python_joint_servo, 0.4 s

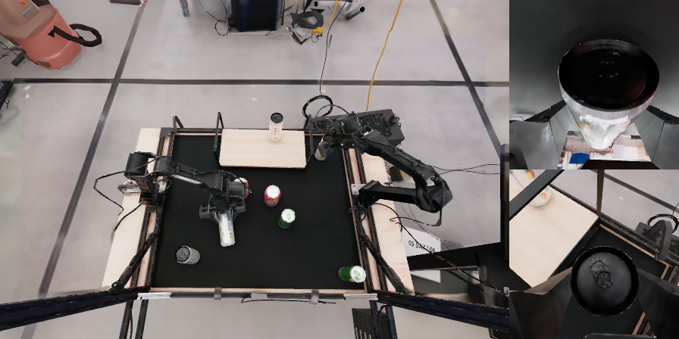R joints -55 63 43 -35 1 0, 237 -300 136, 48 32 -82, 56 -83 0, 58. L joints 0 105 59 -39 31 -102, -93 139 31, -51 -8 -85, 17 -98 -1, 57. Camera -292 9 1032, 40 1 -92, 1 -100 0
right.servo_j([-0.960, 1.094, 0.743, -0.612, 0.011, -0.004])
right.gripper.move(0.058)
left.servo_j([-0.001, 1.835, 1.022, -0.676, 0.542, -1.772])
left.gripper.move(0.057)

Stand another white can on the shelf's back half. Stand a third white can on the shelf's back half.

right.servo_j([-0.954, 1.093, 0.867, -0.749, 0.016, 0.000])
right.gripper.move(0.043)
left.servo_j([0.000, 1.744, 1.132, -0.866, 0.546, -1.771])
left.gripper.move(0.043)
